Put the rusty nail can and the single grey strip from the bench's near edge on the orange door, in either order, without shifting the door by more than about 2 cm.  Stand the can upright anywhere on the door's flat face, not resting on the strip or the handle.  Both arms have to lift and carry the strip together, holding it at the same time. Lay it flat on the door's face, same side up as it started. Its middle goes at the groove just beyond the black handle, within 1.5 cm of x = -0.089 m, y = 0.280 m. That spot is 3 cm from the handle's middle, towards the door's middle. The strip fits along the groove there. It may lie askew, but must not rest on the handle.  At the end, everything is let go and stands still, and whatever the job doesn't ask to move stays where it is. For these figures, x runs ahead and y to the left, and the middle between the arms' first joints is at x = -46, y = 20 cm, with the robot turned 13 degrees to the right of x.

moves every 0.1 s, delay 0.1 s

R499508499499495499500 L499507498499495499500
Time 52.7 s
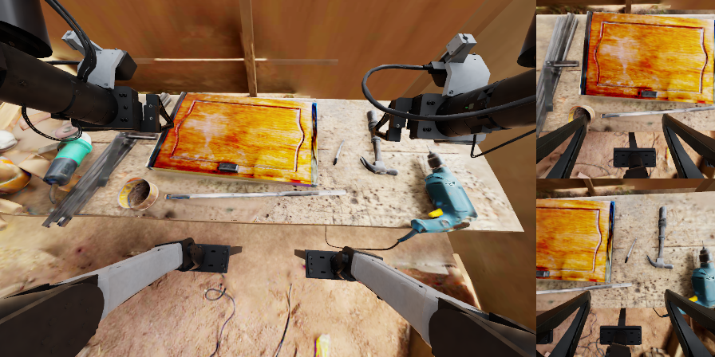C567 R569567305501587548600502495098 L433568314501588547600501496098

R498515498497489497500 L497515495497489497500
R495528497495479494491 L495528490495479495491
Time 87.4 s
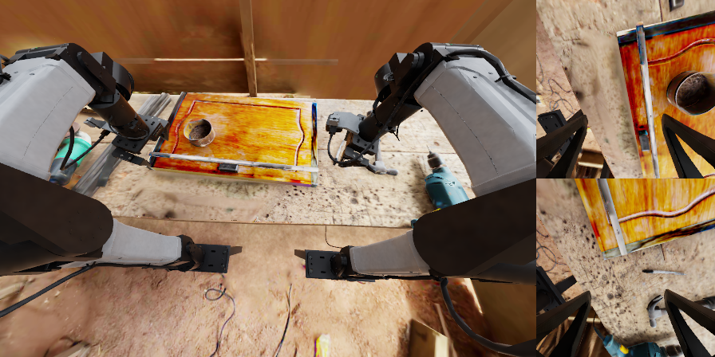C567 R557602315484599505537501593097 L413602317483599503529502596097

hold
hold
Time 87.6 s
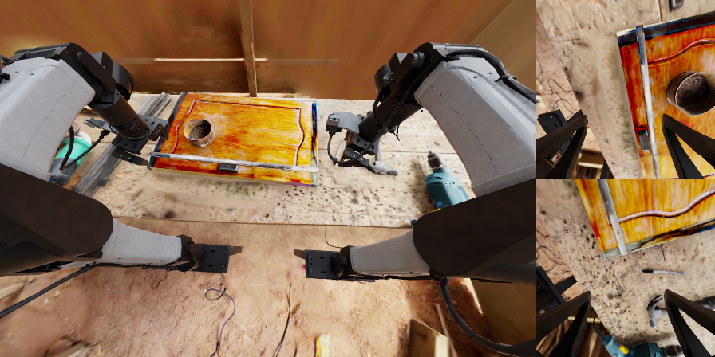C567 R557602315484599505537501593097 L413602317483599503529502596097

hold
hold
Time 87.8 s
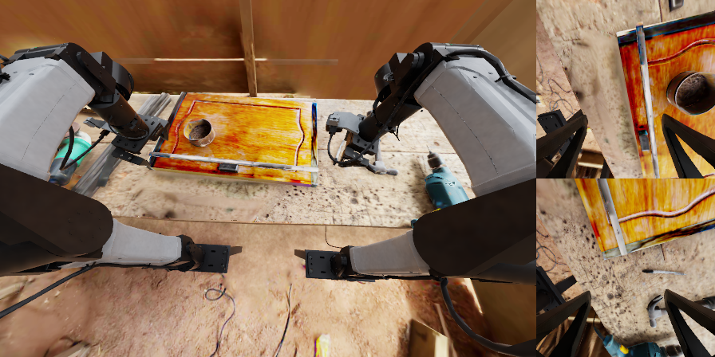C567 R557602315484599505537501593097 L413602317483599503529502596097

done
